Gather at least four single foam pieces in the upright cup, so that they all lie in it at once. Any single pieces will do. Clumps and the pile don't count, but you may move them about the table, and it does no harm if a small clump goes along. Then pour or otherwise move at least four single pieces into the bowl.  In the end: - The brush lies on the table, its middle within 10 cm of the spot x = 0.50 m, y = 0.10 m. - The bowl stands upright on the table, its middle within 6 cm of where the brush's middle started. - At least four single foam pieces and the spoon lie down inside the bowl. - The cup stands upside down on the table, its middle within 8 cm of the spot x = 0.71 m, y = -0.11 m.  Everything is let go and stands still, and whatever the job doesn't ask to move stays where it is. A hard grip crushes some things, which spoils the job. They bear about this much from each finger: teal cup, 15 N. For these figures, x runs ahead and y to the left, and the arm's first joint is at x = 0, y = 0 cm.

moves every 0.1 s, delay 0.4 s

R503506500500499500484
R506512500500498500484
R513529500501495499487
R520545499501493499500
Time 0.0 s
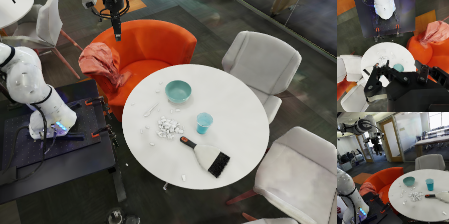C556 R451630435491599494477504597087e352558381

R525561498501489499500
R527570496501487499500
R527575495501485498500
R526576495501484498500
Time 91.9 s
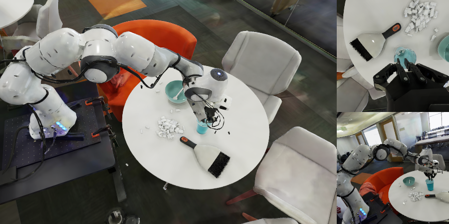C556 R555728392502600500469500595022e447611387

R473505477500538501500
R474507478500538501500
R477512481500536500500
R479515483500533500500
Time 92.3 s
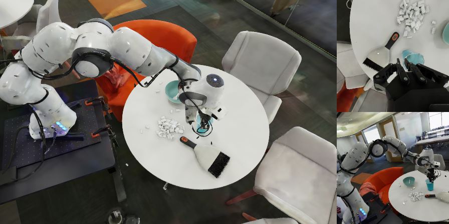C556 R549728382500600500507500600022e444604386

R482520488500527500500
R485524491500522501500
R491527497500515501500
R496529501500509500500
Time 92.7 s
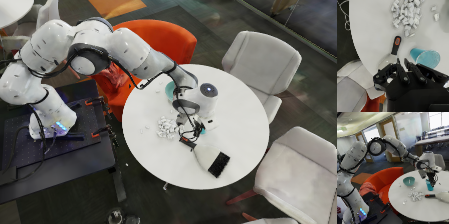C556 R543733373500600500542500591022e443603385

R500525504500505500500
R502520505500503500500
R503511506
R505505506
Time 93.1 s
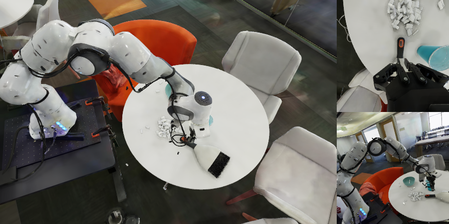C556 R538739369500600500559500581022e444604385

R506501506
R506501506
R506501506
R505501505
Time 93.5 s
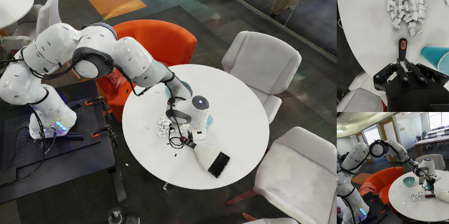C556 R536745369500600499561501580022e445607385

R505501504
R504502503
R504502503
R504502503
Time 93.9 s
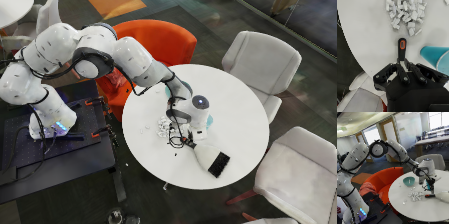C556 R537745369500600499561501579022e445607385

R504502503
R504502503
R503502503
R503502503
R503502503
R503502503
R502502503
R502502503
R502502503
R502501503
R502501503
R502501503
R501501503
R501502503
R501502503
R501501502
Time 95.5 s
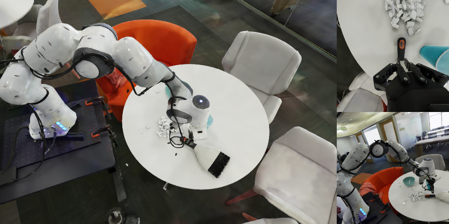C556 R538745370501600499562500579022e445607385

R501501502
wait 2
R502507501501500501534
R504513501501500501534
R505523500501499501531
R506529499501498501522
R507530499501498501513
R507527499
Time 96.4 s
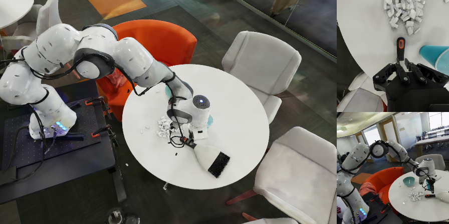C556 R538746370501600499562500579030e446609385

R506523499
R506518499
R505513500
R504511500
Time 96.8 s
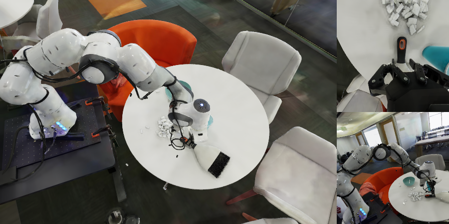C556 R539753370500600499561501579057e448614385

R504510500
R503507500
R503506500
R503505501
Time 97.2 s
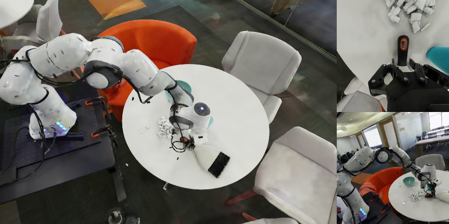C556 R540759370499600498561502579057e449620385

R503505501
R502505501
R502504501
R502502501
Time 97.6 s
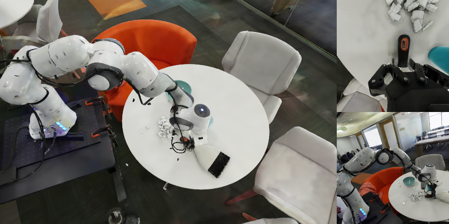C556 R540761369499600498561502579057e450622385

R503501501
R503501501
R502501501
R502501501
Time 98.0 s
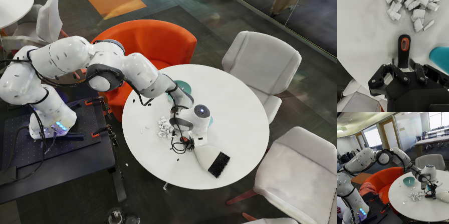C556 R540762369499600498561502579057e450623385

hold
R502500501
hold
hold
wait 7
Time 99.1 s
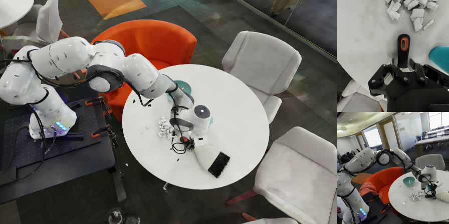C556 R540762370499600499561501579057e450623385

hold
hold
hold
hold
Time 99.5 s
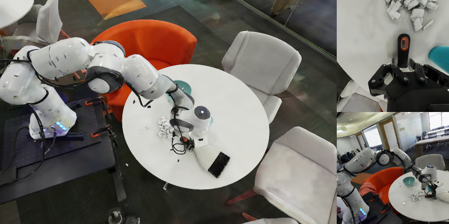C556 R541762370499600500561500579057e450623384

R499501500499500500460
R499501500500500500460
R499501500500500500460
R499500500500500500460
R499500500500500500463
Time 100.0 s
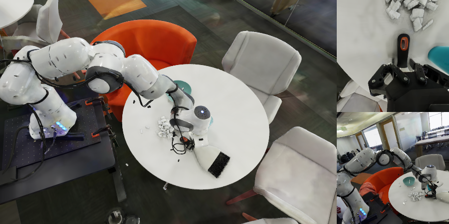C556 R541762370500600500560500580055e450623384

R499500500500500500463
R499500500500500500463
hold
hold
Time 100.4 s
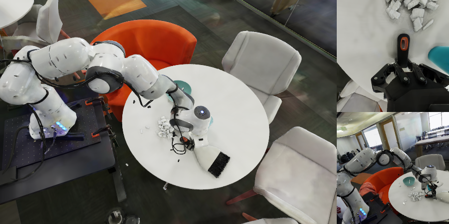C556 R541762370500600500560500580037e450623384

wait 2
R499492500
R499485500
R493465502500501500490
R487445505
R476426509500504501490
R465414514500505501490
R465431512499505502490
R456434516499508502490
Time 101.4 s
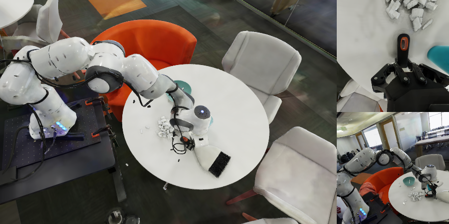C556 R541760370500600500560499580037e449621384

R450436520499510503490
R443436528499513503490
R453450523499511502490
R450449528499512502490
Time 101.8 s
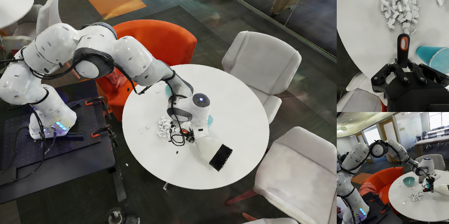C556 R539742373502600501561498579037e444605386

R452457527499513501490
R452462528499514501490
R454465529499514500490
R462471522499511500490
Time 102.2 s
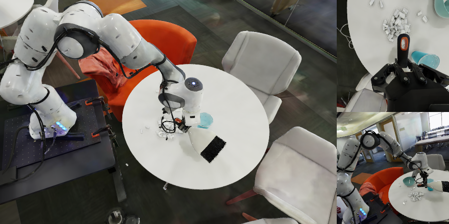C556 R528728381501600501567499574037e436590391

R464475522499511500490
R464477524499512500490
R462478527499513500490
R468480522499511499490
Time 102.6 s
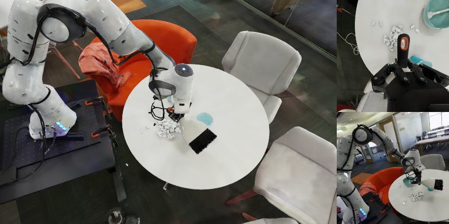C556 R517719392500600501575500566037e426579395

R468482524499511499490
R467484525498511499490
R465486529498512500490
R470487523498510500490
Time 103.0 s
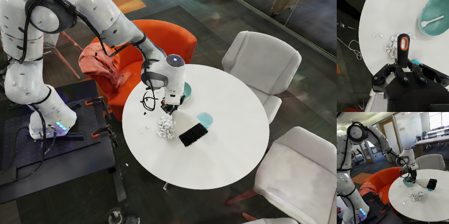C556 R510716400499600501580500560037e421575398

R470489524498511499490
R471491524498511499490
R468493528498512499490
R473493523498510499490
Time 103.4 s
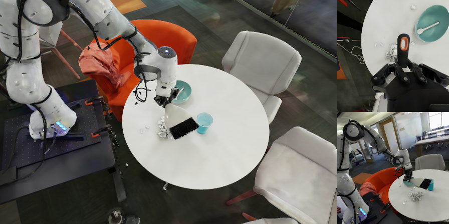C556 R502715409499600501585500553037e415571401

R474495524498511499490
R474497525499511499490
R473499528499512499490
R477498523499510499490
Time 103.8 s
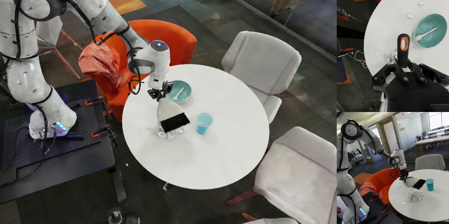C556 R494715419499600501589500545037e412569404

R477501525499510499490
R477504528499511499490
R476508532499512499490
R480508527499510500490
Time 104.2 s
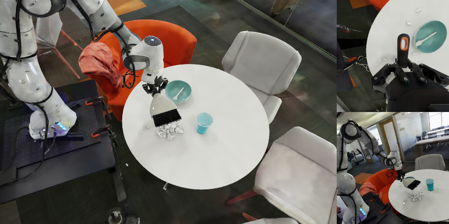C556 R487717429499600501593501537037e409569407

R481513528499510500490
R483517528499511500490
R483522531499512499490
R486519527500510500490
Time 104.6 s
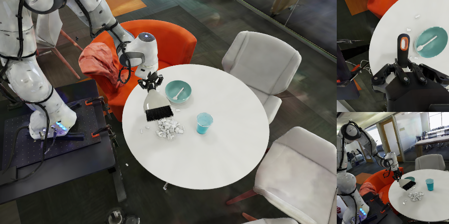C556 R481719438499600501596500529037e407569411

R488522528500510500490
R490524529500511500490
R492528533500511500490
R495524529500510500490
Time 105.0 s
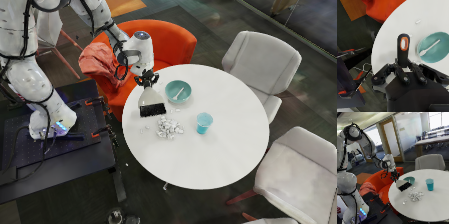C556 R475725447500600500597500522037e408571416

R497528529499509500490
R499532528499509500490
R499536530500509499490
R501530525500508499490
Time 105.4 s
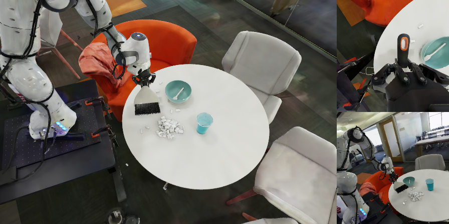C556 R470732455499600500599501515037e409575422

R502533525500507500490
R504533523500507500490
R505532523500506500490
R505531519500506500490
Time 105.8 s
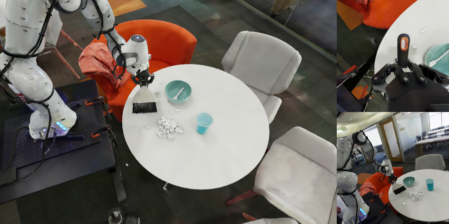C556 R468741462499600500599501510037e412582429

R505528515500505499490
R505523512500504499490
R505518510500504500490
R504514508500504500490
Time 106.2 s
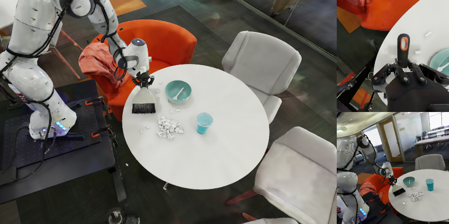C556 R467750467499600500600501507037e415589435

R504511507500504500490
R504509506500504500490
R503508506500504500490
R503507505500504500490
